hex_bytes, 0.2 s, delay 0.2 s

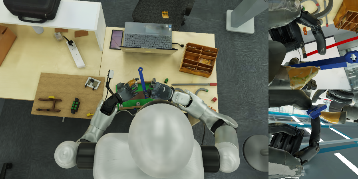R 55 1036 347, -75 47 47, -61 -77 -20, 12, tips 29 114 122, 18 133 132, 2 107 74, -19 110 78, -39 109 74. L 7 1037 416, 74 -63 25, -51 -76 -42, 24, tips 55 -113 114, 57 -144 129, 28 -105 67, 7 -114 72, -12 -119 68. Camera 1323, 0 94 33, 100 0 0

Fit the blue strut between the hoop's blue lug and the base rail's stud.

7FC8018028007FA805FFF8008008008008008008008008008008008008008008008127C883480D80F815B12800800800800800800800800800800800800800800800
